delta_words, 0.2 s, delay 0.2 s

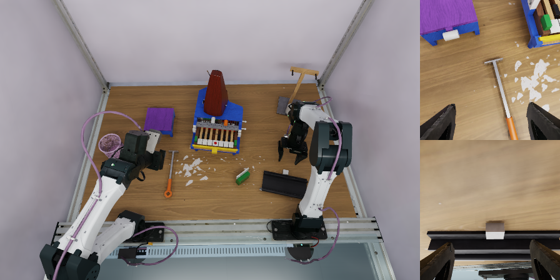R 325 920 424, -11 90 -43, 97 1 -23, 63. L -205 786 394, 17 77 61, 96 0 -27, 60. Camera 968, -1 87 50, 100 1 0

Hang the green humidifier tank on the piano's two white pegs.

R left 37 up 44 near 53 tipaway 13 ccw 10 tipleft 3 open 23 L close 1
